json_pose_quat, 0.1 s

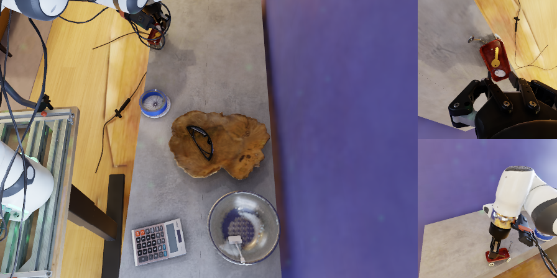R 363 629 56, 8 20 -98, -75 65 7, 47. Camera 492 -321 937, 3 45 -89, 100 -7 0
{"arm": {"position": [0.363, 0.629, 0.056], "rotation": [0.077, -0.410, 0.906, 0.075], "gripper": 0.047}}

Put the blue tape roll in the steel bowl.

{"arm": {"position": [0.363, 0.628, 0.061]}}
